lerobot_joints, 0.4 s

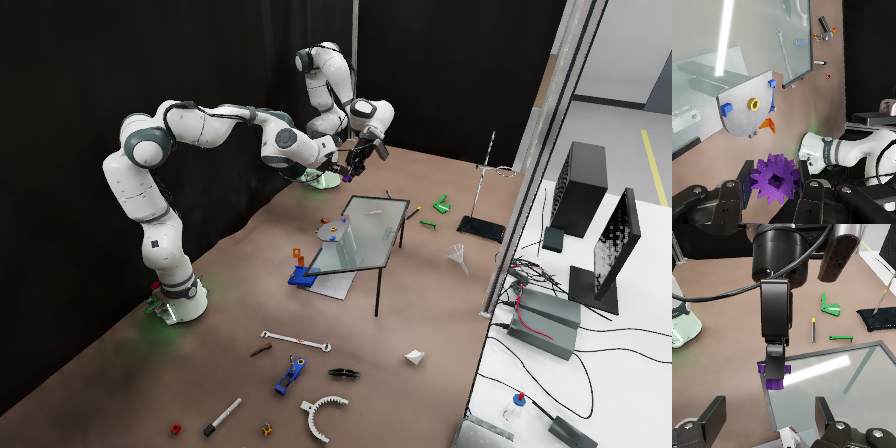R joints 44 -9 13 -128 54 156 -70, 330 33 412, 10 74 -66, 99 -13 1, 75. L joints -13 -18 -21 -140 -74 124 21, 342 104 361, -12 -81 -57, -12 -56 82, 41. Camera 954 -1103 1122, -39 70 -60, 88 48 0
{"right_j1.pos": 44.3, "right_j2.pos": -8.6, "right_j3.pos": 13.2, "right_j4.pos": -127.6, "right_j5.pos": 53.8, "right_j6.pos": 155.9, "right_j7.pos": -69.7, "right_grip.pos": 85, "left_j1.pos": -13.4, "left_j2.pos": -18.1, "left_j3.pos": -21.3, "left_j4.pos": -140.0, "left_j5.pos": -74.3, "left_j6.pos": 123.6, "left_j7.pos": 20.8, "left_grip.pos": 46}

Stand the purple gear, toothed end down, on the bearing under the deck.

{"right_j1.pos": 44.3, "right_j2.pos": -8.4, "right_j3.pos": 13.2, "right_j4.pos": -127.5, "right_j5.pos": 53.8, "right_j6.pos": 155.9, "right_j7.pos": -69.8, "right_grip.pos": 85, "left_j1.pos": -14.1, "left_j2.pos": -17.9, "left_j3.pos": -22.6, "left_j4.pos": -138.9, "left_j5.pos": -76.6, "left_j6.pos": 125.9, "left_j7.pos": 18.0, "left_grip.pos": 0}
